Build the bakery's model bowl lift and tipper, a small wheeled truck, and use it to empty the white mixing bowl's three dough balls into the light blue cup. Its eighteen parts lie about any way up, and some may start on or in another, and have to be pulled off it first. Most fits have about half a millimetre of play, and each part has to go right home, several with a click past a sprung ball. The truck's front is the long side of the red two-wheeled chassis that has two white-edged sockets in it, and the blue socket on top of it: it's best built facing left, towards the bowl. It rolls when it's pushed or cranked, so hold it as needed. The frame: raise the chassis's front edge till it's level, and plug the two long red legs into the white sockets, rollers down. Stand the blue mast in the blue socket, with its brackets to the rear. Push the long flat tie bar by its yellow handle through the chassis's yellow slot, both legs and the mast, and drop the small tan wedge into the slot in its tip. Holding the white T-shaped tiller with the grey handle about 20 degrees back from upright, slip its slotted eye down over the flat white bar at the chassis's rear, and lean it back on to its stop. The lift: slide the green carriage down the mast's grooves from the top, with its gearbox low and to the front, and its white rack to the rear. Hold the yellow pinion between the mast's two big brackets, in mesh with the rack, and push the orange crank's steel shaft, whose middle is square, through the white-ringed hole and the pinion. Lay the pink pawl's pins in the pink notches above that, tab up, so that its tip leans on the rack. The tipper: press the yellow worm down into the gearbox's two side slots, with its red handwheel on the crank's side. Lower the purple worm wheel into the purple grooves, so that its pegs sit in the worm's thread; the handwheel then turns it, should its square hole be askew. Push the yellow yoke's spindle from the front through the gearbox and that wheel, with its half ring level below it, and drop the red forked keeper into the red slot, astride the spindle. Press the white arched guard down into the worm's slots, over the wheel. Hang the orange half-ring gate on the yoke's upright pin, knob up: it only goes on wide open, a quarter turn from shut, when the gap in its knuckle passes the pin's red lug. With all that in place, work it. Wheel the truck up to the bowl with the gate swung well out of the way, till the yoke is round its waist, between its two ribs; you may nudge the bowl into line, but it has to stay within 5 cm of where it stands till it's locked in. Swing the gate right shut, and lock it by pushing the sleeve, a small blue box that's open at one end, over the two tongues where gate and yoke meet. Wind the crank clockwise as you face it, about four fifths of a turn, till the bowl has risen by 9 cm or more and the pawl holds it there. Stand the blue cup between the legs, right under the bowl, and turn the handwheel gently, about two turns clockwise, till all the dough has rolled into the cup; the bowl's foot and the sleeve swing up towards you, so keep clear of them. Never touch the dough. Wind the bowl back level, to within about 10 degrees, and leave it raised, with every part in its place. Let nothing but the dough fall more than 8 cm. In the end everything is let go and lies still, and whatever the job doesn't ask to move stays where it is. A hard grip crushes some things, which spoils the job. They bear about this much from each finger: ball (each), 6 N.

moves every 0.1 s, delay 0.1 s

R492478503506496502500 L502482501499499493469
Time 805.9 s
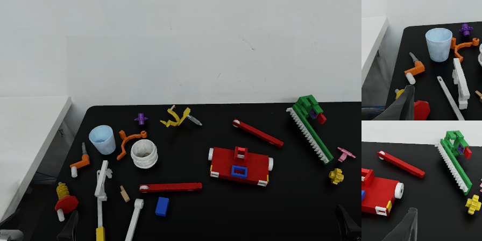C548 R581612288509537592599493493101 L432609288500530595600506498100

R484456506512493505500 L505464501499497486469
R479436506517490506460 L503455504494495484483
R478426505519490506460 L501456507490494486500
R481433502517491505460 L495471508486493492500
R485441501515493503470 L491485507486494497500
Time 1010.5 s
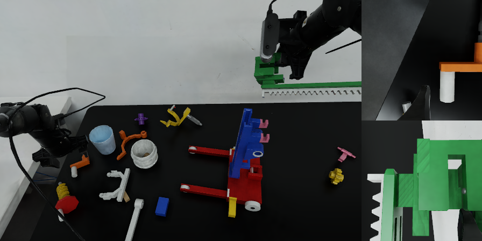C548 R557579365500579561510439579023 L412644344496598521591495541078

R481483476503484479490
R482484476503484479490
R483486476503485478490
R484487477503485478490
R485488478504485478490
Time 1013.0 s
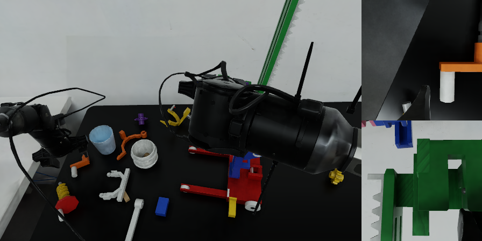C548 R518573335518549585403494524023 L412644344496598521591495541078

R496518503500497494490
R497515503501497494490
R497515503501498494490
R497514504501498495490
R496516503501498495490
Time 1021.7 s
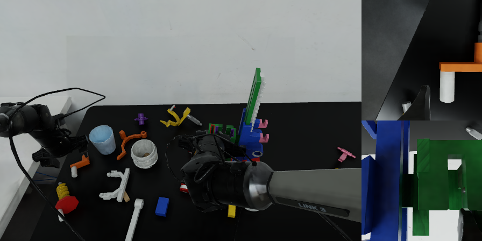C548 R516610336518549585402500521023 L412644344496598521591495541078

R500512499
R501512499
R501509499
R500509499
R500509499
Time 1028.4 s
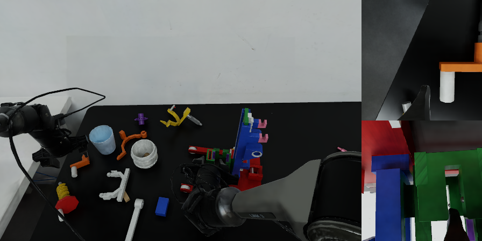C548 R517639334519551584403496524040 L412644344496598521591495541078

R496478479502497495500
R495475476502497495500
R487467484503497503500
R481459493504498510500
R479452500505499516491
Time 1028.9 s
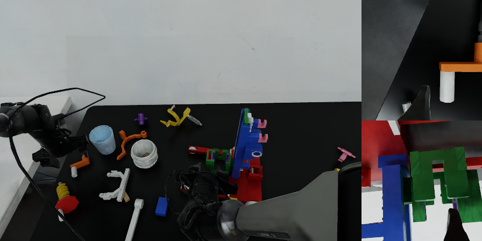C548 R513633326516552584403492524040 L412644344496598521591495541078

R477450503505499519491
R478449505504500521495
R481448507504500521500
R486448509504502521500
R490447512505503521500
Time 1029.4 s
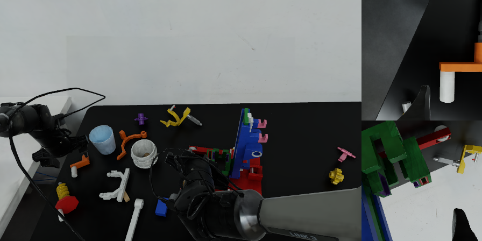C548 R505618326503553585411462526032 L412644344496598521591495541078

R497447516505505520500
R502447519504505520500
R508448521504507520500
R512449523504508520500
R518450525505509519500
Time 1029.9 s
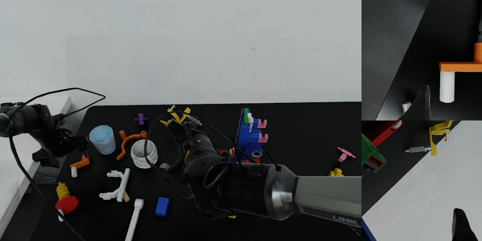C548 R503602332495551586431436534032 L412644344496598521591495541078

R523451527505510518500
R528453528505511518500
R532455529505512517500
R535460528504512515500
R536463527504512514500
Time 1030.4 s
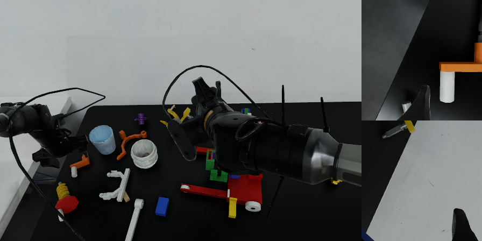C548 R512589342497547588459419542032 L412644344496598521591495541078

R530469521504509510500
R532472519504509509500
R533474518504509508500
R534474518504509508500
R524477512504506504500
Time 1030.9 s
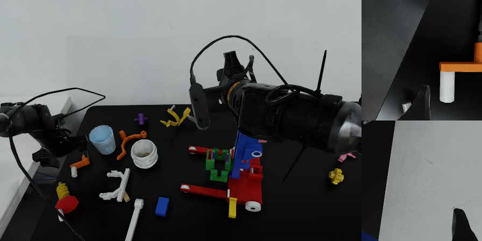C548 R524583350503547588482413546032 L412644344496598521591495541078

R521479510504505503500
R520481508504504502500
R521482508504504502500
R519482508504504501500
R516483506503503500500
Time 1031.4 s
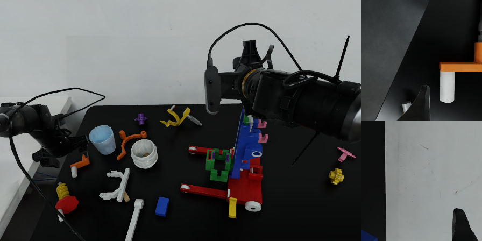C548 R531580354507546588494412547032 L412644344496598521591495541078

R514484505503502499500
R513484505503502499500
R513484505503502499500
R514483505504502499500
R512484504504501498500
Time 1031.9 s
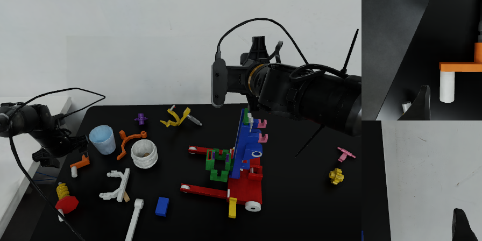C548 R535580355509547588500412547032 L412644344496598521591495541078

R509485502503500497500
R507485501503499497500
R506485501503499496500
R505484501504499496500
R505484501504499495500
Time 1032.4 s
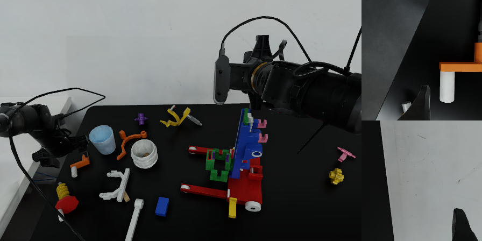C548 R536579356509547588503412547032 L412644344496598521591495541078

R505487501503499496500
R505491501502500496500
R504496501
R502499500
hold
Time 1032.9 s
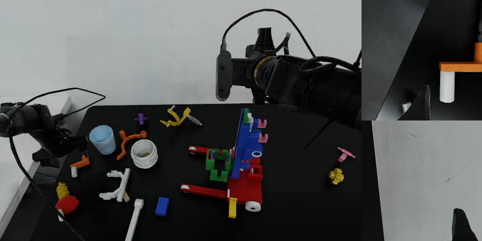C548 R537576356509544589499410545032 L412644344496598521591495541078

hold
hold
hold
hold
R514500505500504504500
R528499510500509508500
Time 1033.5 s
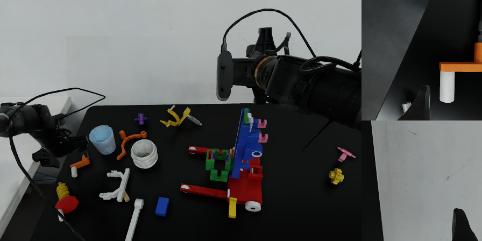C548 R538575356511544589499410545032 L412644344496598521591495541078

R535498512500511510500
R538499511500512512500
R538500511500513514500
R534501510500512514500
R535504508500512514500
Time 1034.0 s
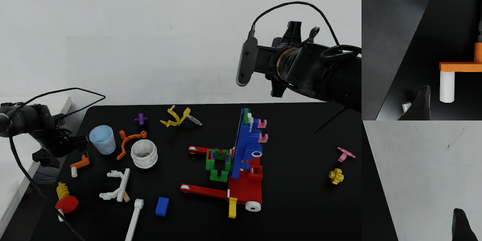C548 R553575361521546586516411543032 L412644344496598521591495541078

R537506508499512514500
R534507506499511513500
R535509505499512513500
R535510504500512514500
R531511504500511513500
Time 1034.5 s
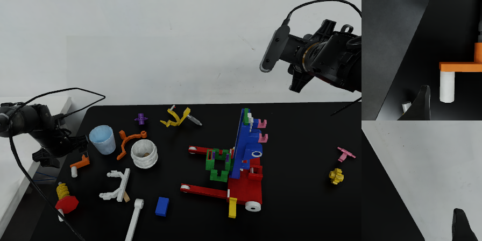C548 R569577363530550581536415539032 L412644344496598521591495541078

R532515502499512513500
R534519500498513513500
R529520500498511512500
R530524498497512513500
R531529497497513514500
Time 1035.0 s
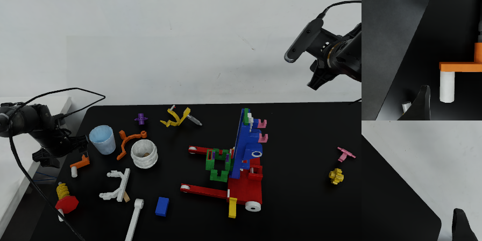C548 R584580363537555575554422531032 L412644344496598521591495541078

R526527497497511513500
R526530495497512513500
R527532493497513514500
R521529494498511512500
R521532492497512514500
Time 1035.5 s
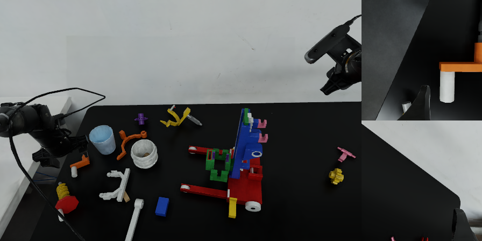C548 R596588360541563566570432521032 L412644344496598521591495541078

R522534490497513515500
R517529492497511513500
R517533489497512513500
R517536487497513515500
R513531489498511512500
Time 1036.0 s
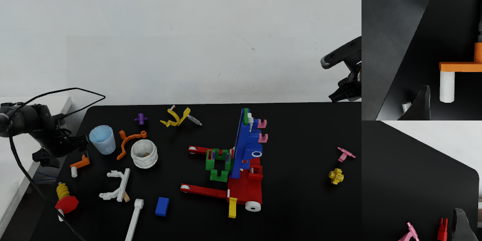C548 R604597356541571557582444510032 L412644344496598521591495541078

R512534487497512514500
R511537484497514515500
R508530488498511513500
R506533485497512514500
R505536482497513515500
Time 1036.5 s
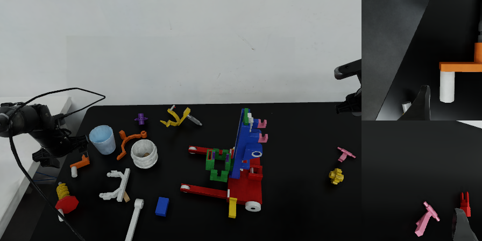C548 R610607350538579547591458497032 L412644344496598521591495541078

R503543477496516517500
R501546475495518518500
R497545474495518519500
R494544473495518519500
R495532481497513513500
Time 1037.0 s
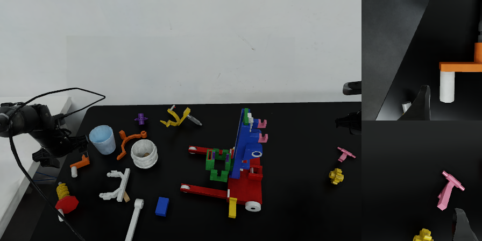C548 R611621340530589534595476479032 L412644344496598521591495541078

R492529482497512512500
R491527483497512511500
R491528482497512512500
R493522487498509509500
R494519489498507508500
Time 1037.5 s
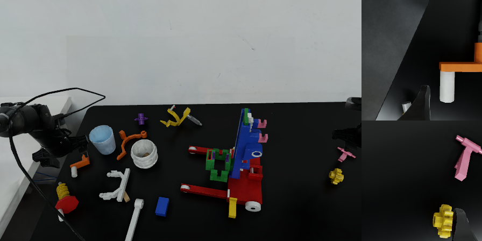C548 R608630333522594526593488465032 L412644344496598521591495541078

R493517490498507507500
R493517489498507506500
R493516489498506506500
R494515491499506505500
R494514492499505505500
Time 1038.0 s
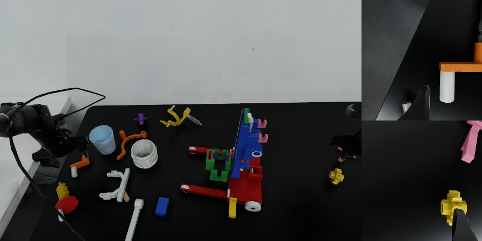C548 R606633330517596522591493459032 L412644344496598521591495541078

R495514492499505505500
R494514492498505505500
R495513493499505505500
R497510495499504503500
R498509496499503503500
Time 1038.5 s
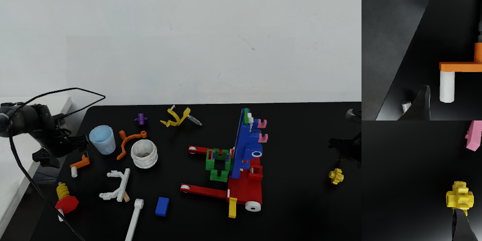C548 R604636328514597520589496455032 L412644344496598521591495541078

R498508497
R498508497
R499507498
R499506498
R499503499
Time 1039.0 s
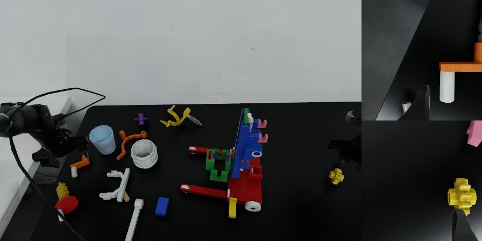C548 R604637327513597519588498453032 L412644344496598521591495541078

hold
hold
hold
R502511503501499500500
R503519505
R504522506502498500500
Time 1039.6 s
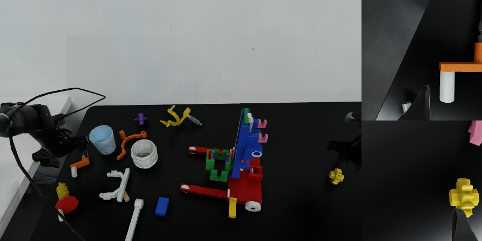C548 R604639327512597520588498452032 L412644344496598521591495541078

R503518505
R503514505
R502511505
R502510504
R502509503
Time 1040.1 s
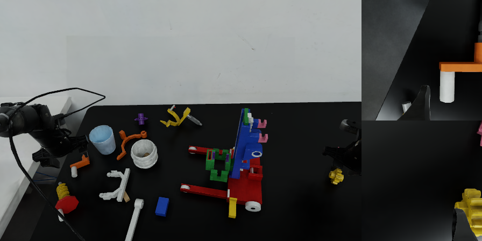C548 R605647329512597521588500453032 L412644344496598521591495541078

R502508503
R502504503
R502504503
R502505503
R502504503
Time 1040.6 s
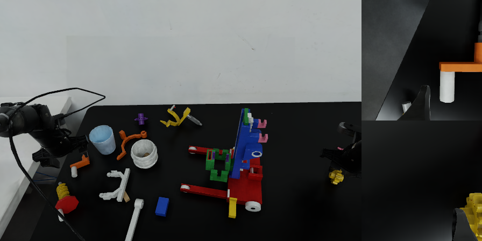C548 R605650330511597521588500453032 L412644344496598521591495541078

R502501503
R502499503
R502498502
R502498502
R502498502
R502498502
R501498502
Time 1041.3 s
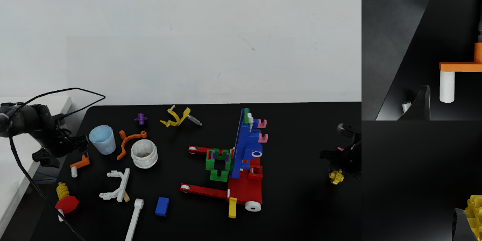C548 R605651330511597521589499454032 L412644344496598521591495541078

R501499502
R501499502
R500499502
hold
hold
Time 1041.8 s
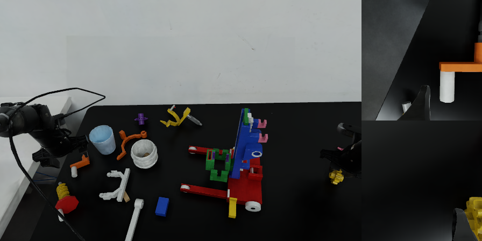C548 R606651330512597521589499454032 L412644344496598521591495541078

hold
R500500500500500500468
R500500500500500500468
R500500500500500500483
R500500500500500500490
R500500500500500500490
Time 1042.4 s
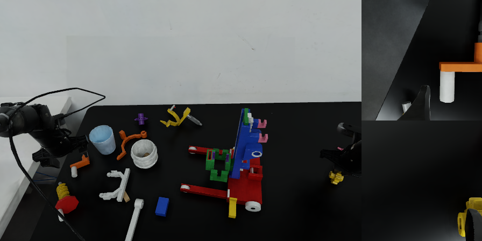C548 R606651330512597521589499454011 L412644344496598521591495541078

R500500500500500500490
R500491500
R500482500
R500475499
R499471498
R498480497
R498489497
R498495497
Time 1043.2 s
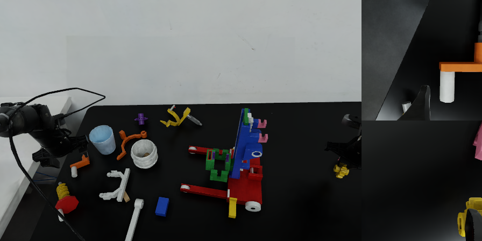C548 R606643331513597522589499454011 L412644344496598521591495541078

R498497497
R498497498
R498497498
R499497498
R499498499
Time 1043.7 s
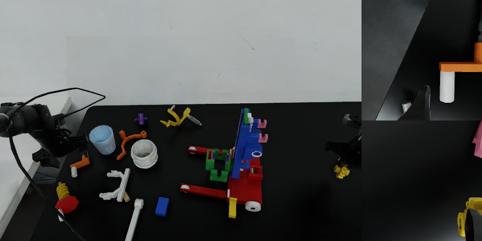C548 R606642330512597521589499454011 L412644344496598521591495541078

hold
hold
hold
L500510503
L500519505501499499500
L501523506
